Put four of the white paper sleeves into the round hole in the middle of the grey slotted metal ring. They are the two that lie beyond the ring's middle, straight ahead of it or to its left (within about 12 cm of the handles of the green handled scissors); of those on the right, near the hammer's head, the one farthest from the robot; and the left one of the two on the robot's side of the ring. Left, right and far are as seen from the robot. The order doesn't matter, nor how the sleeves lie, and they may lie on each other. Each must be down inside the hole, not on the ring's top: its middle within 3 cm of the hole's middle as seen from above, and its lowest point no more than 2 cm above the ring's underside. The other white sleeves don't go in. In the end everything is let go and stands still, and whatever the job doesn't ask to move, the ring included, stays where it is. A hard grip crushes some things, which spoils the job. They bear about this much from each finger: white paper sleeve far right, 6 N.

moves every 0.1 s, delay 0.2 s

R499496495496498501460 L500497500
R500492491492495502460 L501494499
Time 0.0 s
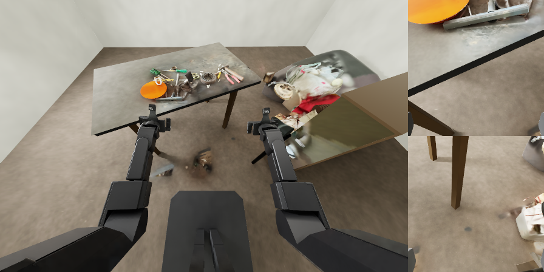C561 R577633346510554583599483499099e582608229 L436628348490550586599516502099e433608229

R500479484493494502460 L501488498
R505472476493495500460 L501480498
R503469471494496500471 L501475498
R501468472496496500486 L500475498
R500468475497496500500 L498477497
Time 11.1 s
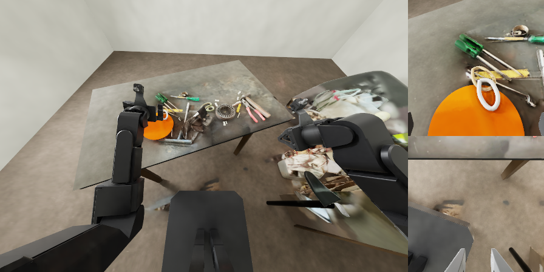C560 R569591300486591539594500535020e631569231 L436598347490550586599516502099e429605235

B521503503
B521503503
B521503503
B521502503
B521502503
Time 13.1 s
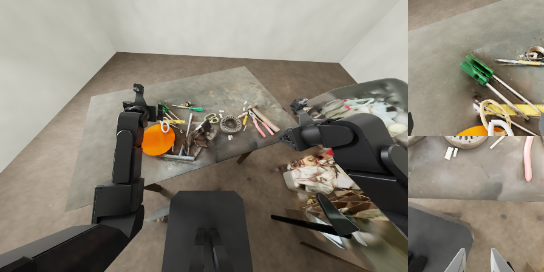C560 R569592299485591539594500535020e631570230 L436599346490550586599516502099e429606234

B522502503
B521502502
B521502502
B521502503
B521502503
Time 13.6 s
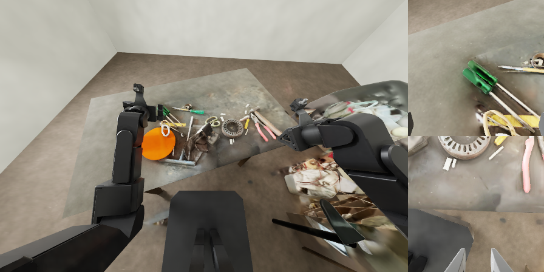C560 R570591301485591539593500535020e633570232 L437598346489550586599516503099e431606233

B521502503
B521502503
B521503503
B521503502
B521503502
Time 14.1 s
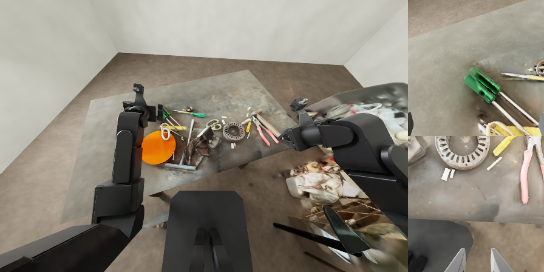C560 R571591297486591539594500534020e632569228 L438598344490550586599516502099e430605232

B521502502
B521502503
B521502503
B521502503
B521502503
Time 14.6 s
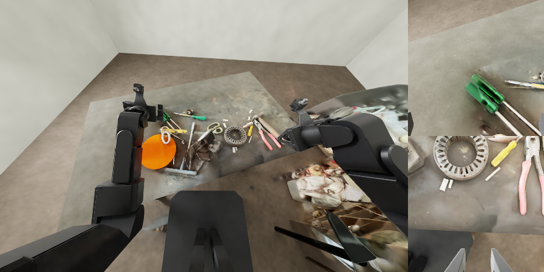C560 R570593302486591540594500534020e631572232 L437600349491550586599516501099e429608237

B521503503
B521503502
B521503502
B521502502
B521502503
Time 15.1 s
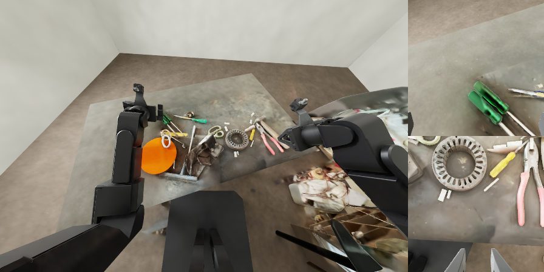C560 R572590300486591539594500534020e634569231 L439597347490550586599516502099e432605235

B521502503
B521502503
B521502503
B521502502
B521502503
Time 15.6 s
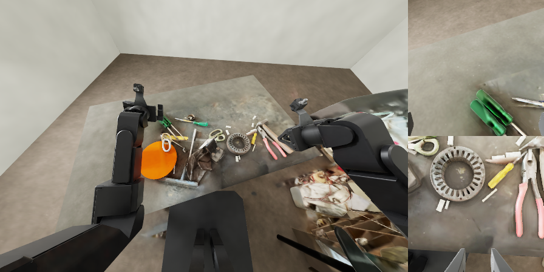C560 R571591303486591539594500534020e633570233 L438598349490550586599516502099e431606237

B521502503
B521503502
B521503503
B521503503
B521502503
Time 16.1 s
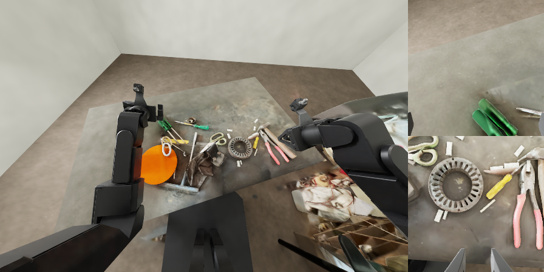C560 R567591296486591539594500535020e629570226 L434598342490550586599516502099e427606230

B521502503
B521502502
B521502502
B521502502
B521502503
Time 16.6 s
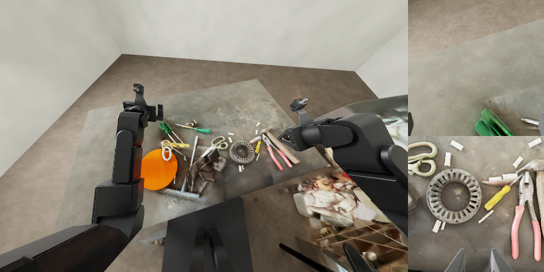C560 R571590301486591539594500534020e633568231 L438597348490550586599516502099e430604235

B522502503
B522503503
B522503503
B521503502
B521502502
